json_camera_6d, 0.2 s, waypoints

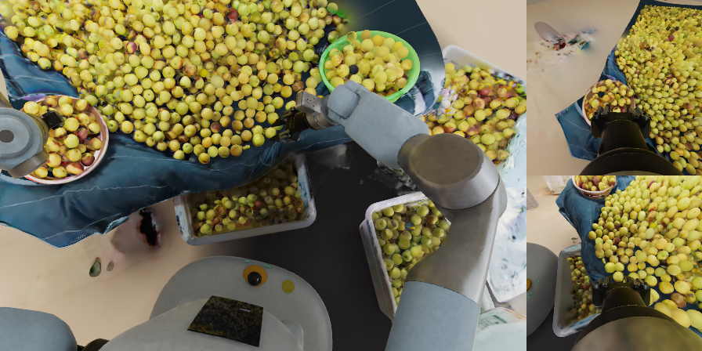R 27 -127 1040, -57 12 81, 14 -96 24, 40. L -495 -117 815, -33 -20 92, 81 -56 17, 40. Camera 1357, 0 -24 -97
{"right": {"position": [0.027, -0.127, 1.040], "rotation": [-0.810, -0.250, -0.530, 0.138, -0.960, 0.242], "gripper": 0.040}, "left": {"position": [-0.495, -0.117, 0.815], "rotation": [-0.478, -0.805, -0.351, 0.812, -0.558, 0.173], "gripper": 0.040}}

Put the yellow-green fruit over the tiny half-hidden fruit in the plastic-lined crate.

{"right": {"position": [0.024, -0.127, 1.045], "rotation": [-0.812, -0.247, -0.529, 0.136, -0.961, 0.240], "gripper": 0.041}, "left": {"position": [-0.495, -0.116, 0.815], "rotation": [-0.477, -0.806, -0.351, 0.812, -0.557, 0.174], "gripper": 0.041}}
